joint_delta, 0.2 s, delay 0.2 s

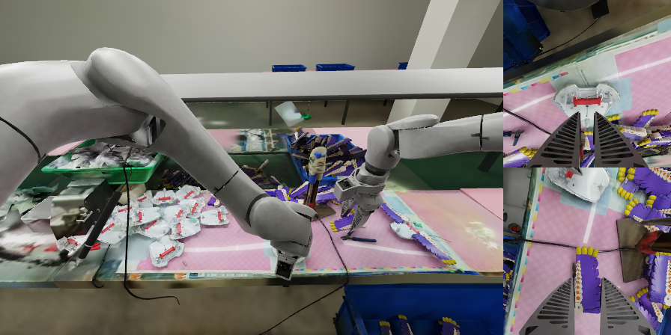R joints 60 -63 -129 -109 13 -28 57, 523 -307 74, 13 0 -99, 97 21 13, 47. L joints -55 3 133 -119 33 23 -55, 468 -100 48, 55 -16 -82, 36 93 6, 23. Base. Camera 41 25 618, 84 0 -54, -1 -100 -2

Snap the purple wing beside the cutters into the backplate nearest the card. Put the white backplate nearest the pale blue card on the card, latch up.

R483560530501554427497456 L500499501501501500500477 B500500499
